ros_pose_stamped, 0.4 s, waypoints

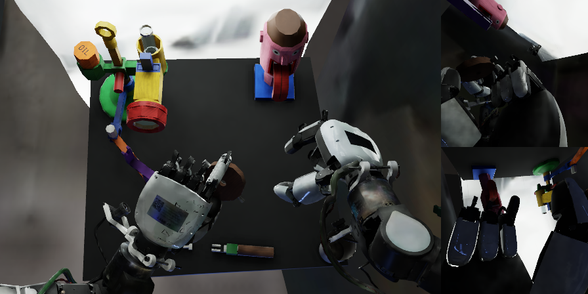R 383 -123 173, 23 89 -39, -94 30 13, 56, tips 40 107 64, 43 25 70, 24 70 -1, 38 69 -17, 50 68 -32. L 362 -8 187, 42 -75 -52, 57 -23 79, 63, tips 20 -113 79, 21 -23 80, 20 -72 15, 37 -71 4, 53 -69 -8. Camera 150 -3 854, 37 -2 -93, -3 -100 0
right_pose: {position: {x: 0.3833, y: -0.1227, z: 0.1734}, orientation: {x: -0.463, y: 0.694, z: 0.368, w: 0.412}}
right_gripper: {position: 0.0564}
right_thumb: {thumb_x: 0.0402, thumb_y: 0.1071, thumb_z: 0.0637}
right_index: {index_x: 0.0431, index_y: 0.0254, index_z: 0.0703}
right_middle: {middle_x: 0.0236, middle_y: 0.0695, middle_z: -0.0009}
right_ring: {ring_x: 0.0380, ring_y: 0.0695, ring_z: -0.0165}
right_little: {little_x: 0.0498, little_y: 0.0679, little_z: -0.0319}
left_pose: {position: {x: 0.3617, y: -0.0079, z: 0.1866}, orientation: {x: 0.784, y: 0.379, z: 0.029, w: 0.490}}
left_gripper: {position: 0.0631}
left_thumb: {thumb_x: 0.0204, thumb_y: -0.1130, thumb_z: 0.0789}
left_index: {index_x: 0.0205, index_y: -0.0230, index_z: 0.0801}
left_middle: {middle_x: 0.0202, middle_y: -0.0723, middle_z: 0.0152}
left_ring: {ring_x: 0.0370, ring_y: -0.0707, ring_z: 0.0036}
left_little: {little_x: 0.0532, little_y: -0.0686, little_z: -0.0079}

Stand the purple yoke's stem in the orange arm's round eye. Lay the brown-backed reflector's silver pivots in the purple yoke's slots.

right_pose: {position: {x: 0.3626, y: -0.1033, z: 0.1810}, orientation: {x: -0.293, y: 0.694, z: 0.484, w: 0.445}}
right_gripper: {position: 0.0654}
right_thumb: {thumb_x: 0.0399, thumb_y: 0.1087, thumb_z: 0.0639}
right_index: {index_x: 0.0429, index_y: 0.0236, index_z: 0.0706}
right_middle: {middle_x: 0.0237, middle_y: 0.0695, middle_z: -0.0009}
left_pose: {position: {x: 0.3615, y: -0.0080, z: 0.1869}, orientation: {x: 0.784, y: 0.379, z: 0.029, w: 0.490}}
left_gripper: {position: 0.0193}
left_thumb: {thumb_x: 0.0204, thumb_y: -0.1131, thumb_z: 0.0789}
left_index: {index_x: 0.0205, index_y: -0.0228, index_z: 0.0801}
